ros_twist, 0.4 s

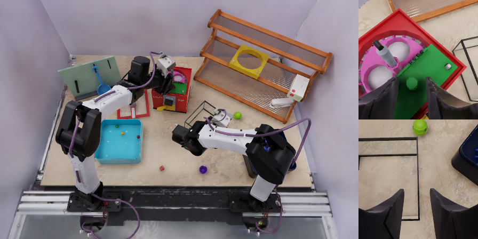R 263 -167 107, 69 -59 -43, -65 -76 -1, 37. L 462 26 165, 54 -73 -42, -80 -60 0, 39. Camera -155 3 963, 48 -2 -88, 0 -100 2

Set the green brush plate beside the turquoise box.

right_twist: {linear: {x: 0.000, y: 0.000, z: 0.000}, angular: {x: 0.00, y: 0.00, z: 0.00}}
right_gripper: {position: 0.038}
left_twist: {linear: {x: 0.002, y: -0.003, z: 0.005}, angular: {x: -0.01, y: -0.01, z: 0.00}}
left_gripper: {position: 0.033}
